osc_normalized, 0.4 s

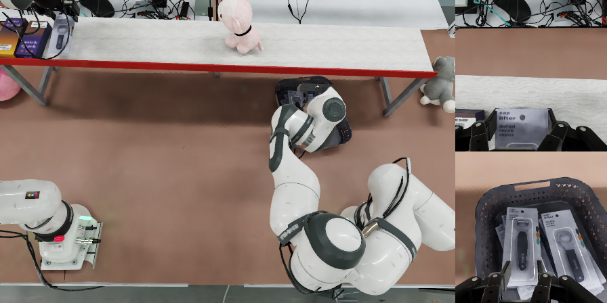R 434 -347 96, 51 -3 -86, -3 -100 2, 40. L 660 534 331, 29 3 -96, 2 -100 -3, 68. Camera -165 -25 1075, 40 -2 -92, 0 -100 2

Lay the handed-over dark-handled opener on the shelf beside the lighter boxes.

[0.008, -0.008, -0.015, 0.006, 0.005, -0.007, 0.11, 0.009, 0.016, -0.006, -0.004, -0.002, -0.013, 0.36]
